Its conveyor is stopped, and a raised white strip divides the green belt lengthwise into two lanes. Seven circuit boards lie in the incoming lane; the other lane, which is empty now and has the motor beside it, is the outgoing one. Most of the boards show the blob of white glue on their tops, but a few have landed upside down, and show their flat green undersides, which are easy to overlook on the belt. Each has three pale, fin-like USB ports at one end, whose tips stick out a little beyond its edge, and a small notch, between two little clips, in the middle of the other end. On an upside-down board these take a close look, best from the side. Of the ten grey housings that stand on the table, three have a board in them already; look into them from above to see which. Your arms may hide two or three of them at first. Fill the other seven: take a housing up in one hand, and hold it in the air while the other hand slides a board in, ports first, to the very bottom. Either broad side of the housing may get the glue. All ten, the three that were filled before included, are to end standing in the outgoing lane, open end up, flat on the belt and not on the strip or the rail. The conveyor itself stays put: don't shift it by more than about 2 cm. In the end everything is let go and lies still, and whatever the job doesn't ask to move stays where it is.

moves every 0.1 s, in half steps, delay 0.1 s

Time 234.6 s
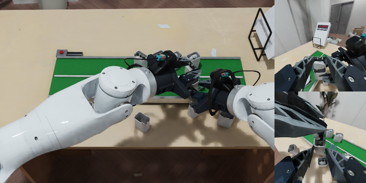C555 R529685387451558566581500559030e603636276 L531667388576534555559501419033e416641307

L500516498
L500516498
L502516498
L502518498
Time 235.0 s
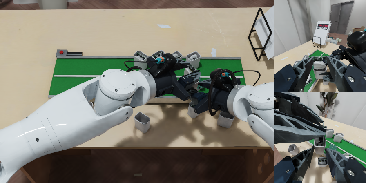C555 R529685387451558566581500559030e603636276 L531670388576534556559501419033e416642307

L500516498
L500516498
L500516500
L500518498
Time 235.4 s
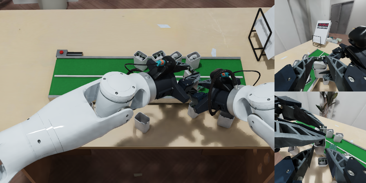C555 R529685387451558566581500559030e603636276 L531672388576534555559501419033e417642307

L500516498
L500518498
L502516498
L500510498498500502514
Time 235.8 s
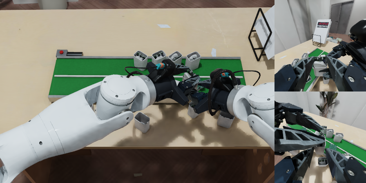C555 R529685387451558566581500559030e603636276 L530675388576534555559501419033e417643306

L502504498498500500509
L500500500500500500508
hold
hold
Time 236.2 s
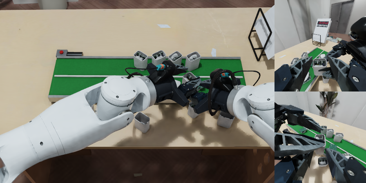C555 R529685387451558566581500559030e603636276 L531675387576535555559501419042e417643306

hold
L500500504500500500478
L500498508500500500478
L500496510500500500475
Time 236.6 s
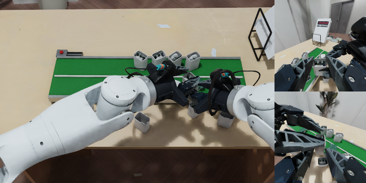C555 R529685387451558566581500559030e603636276 L531675388576535555559501419022e417643307

L500496510500500500486
L500504506500500500493
L500510502
L500516500
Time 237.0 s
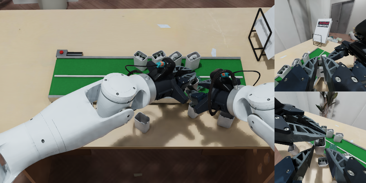C555 R529685387451558566581500559030e603636276 L530675390576535556559501419008e418643307

L502520498
L502516498
L502512498
L500512498
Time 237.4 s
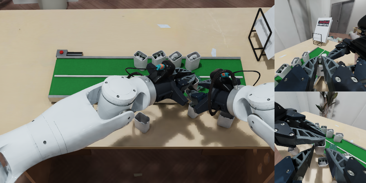C555 R529685387451558566581500559030e603636276 L531678390576535556559501419008e418644307

L500510498
L502506498
L502506498
L500506498
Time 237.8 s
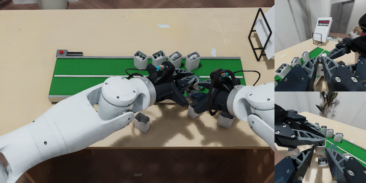C555 R529685387451558565580500559030e603636276 L531679389576535555559501419008e418644306

L500506498
L500504496
L500504496
L500504498
L500504498
L500504498
L500504498
hold
L492492492
L483482487
R509498514 L469468481500502502500
R517498527500502500490 L459452480504504502500
R528498547500504500490 L466458492508510508540
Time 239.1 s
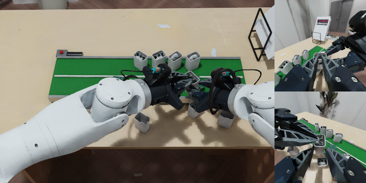C555 R531685389452558566581500559030e603636278 L525675385576537553557502418008e413642305

R533500556500506500490 L476474503513514511540
R533500554 L485484511513514511530
R531500555498504500490 L483492511511514511511
R535498560498506500490 L481492513513516513500
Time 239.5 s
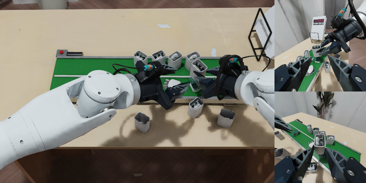C555 R538684400454558567582500557030e600636283 L522674384578541547547512412049e409637306

R535498564 L481492515513514515500
R535502562500504500490 L481492517513514515500
R535502564500506500490 L483492515513518515500
R535504560500506500490 L481492515513516513500
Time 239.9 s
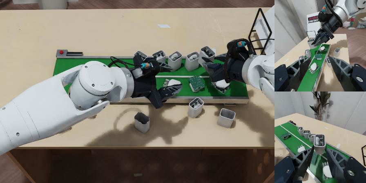C555 R546684413456558569585500553030e595636291 L518675385578547540533523409049e407632308

R527524553500506500490 L479492515513518515500
R524546545498506500490 L477496515515522519500
R511540523 L483490517513514511500
R502538510498504500490 L485490515511514511500
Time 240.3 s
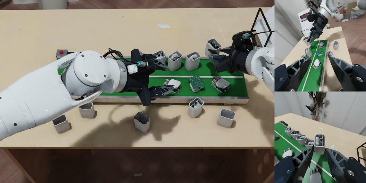C555 R551689422459558571586500550030e590636297 L514676387577553534518533407049e407627311

R498542502500504500490 L483496511513518515500
R498546496 L487490515513514513500
R498542494 L489492511511516513500
R498534496498502500490 L488492509511518513500
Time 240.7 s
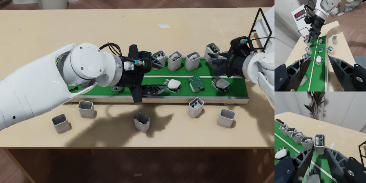C555 R551695423460557572587500548030e587638298 L510678387575560528503540408049e408623313

R496534494 L487492513513516511500
R498528496 L489492511513516511500
R498526496 L491492510511516513500
R498524496 L492490510511516511500
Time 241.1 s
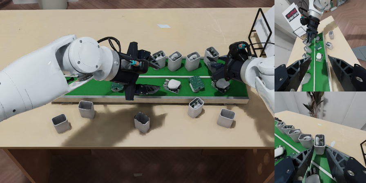C555 R551699423461557572588500548030e585639299 L507679388571566524488545412050e409620315

R496520496 L496490508508510508500
R496520496 L496492508506510508500
R496522496 L496492506508512510500
R496518494 L500488508508508504500
